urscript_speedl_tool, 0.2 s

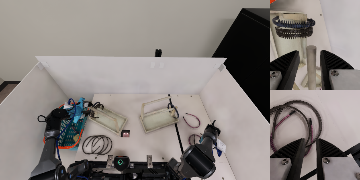R 466 844 178, 17 98 -13, -53 -2 -85, 19. L -311 682 394, 31 71 63, 32 -70 64, 37. Camera 923, 1 77 64, 100 -1 0

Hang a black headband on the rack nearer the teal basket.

speedl(in_tool([0.011, -0.003, 0.028, -0.10, -0.04, 0.11]), a=5) # right
rq_move(205) # right
speedl(in_tool([0.000, 0.000, 0.000, 0.00, 0.00, 0.00]), a=5) # left
rq_move(154) # left
